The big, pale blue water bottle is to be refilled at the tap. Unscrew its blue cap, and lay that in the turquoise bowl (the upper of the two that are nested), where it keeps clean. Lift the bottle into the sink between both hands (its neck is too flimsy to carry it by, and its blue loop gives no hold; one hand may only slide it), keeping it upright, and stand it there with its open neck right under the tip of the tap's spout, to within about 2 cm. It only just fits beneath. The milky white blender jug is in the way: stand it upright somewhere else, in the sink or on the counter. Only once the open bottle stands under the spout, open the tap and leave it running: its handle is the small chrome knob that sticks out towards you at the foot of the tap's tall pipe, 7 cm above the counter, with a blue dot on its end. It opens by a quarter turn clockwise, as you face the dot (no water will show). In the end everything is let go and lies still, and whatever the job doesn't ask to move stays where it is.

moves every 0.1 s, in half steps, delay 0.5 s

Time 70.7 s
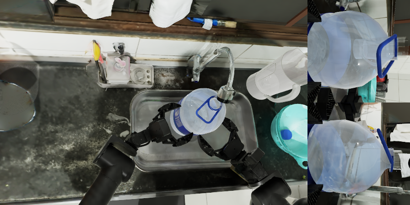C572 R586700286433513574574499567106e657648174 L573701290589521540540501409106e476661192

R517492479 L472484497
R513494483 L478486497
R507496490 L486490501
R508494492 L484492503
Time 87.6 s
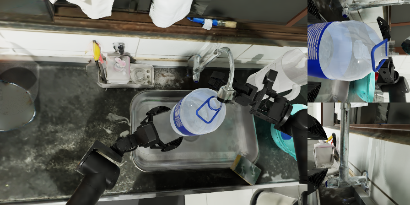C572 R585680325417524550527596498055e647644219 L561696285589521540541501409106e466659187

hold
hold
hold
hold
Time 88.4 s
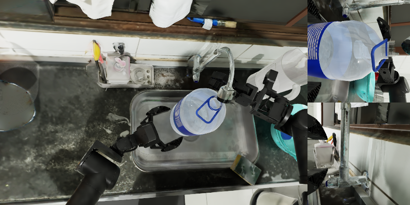C572 R585680325417525550528596498055e647644219 L561696285589521540541501409106e466659187

done
